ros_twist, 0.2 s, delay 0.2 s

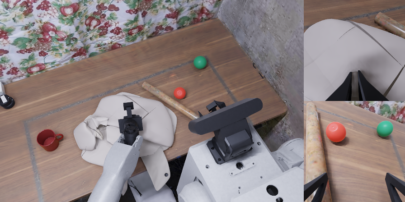R 451 -247 77, 92 -1 -38, 10 -95 28, 89. L 540 121 107, 74 -22 -64, -28 -96 1, 9. Camera -73 281 1308, 47 -21 -86, -40 -91 0

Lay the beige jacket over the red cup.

right_twist: {linear: {x: 0.000, y: 0.000, z: 0.000}, angular: {x: 0.00, y: 0.00, z: 0.00}}
right_gripper: {position: 0.089}
left_twist: {linear: {x: 0.000, y: 0.071, z: 0.173}, angular: {x: -0.02, y: -0.13, z: 0.04}}
left_gripper: {position: 0.000}
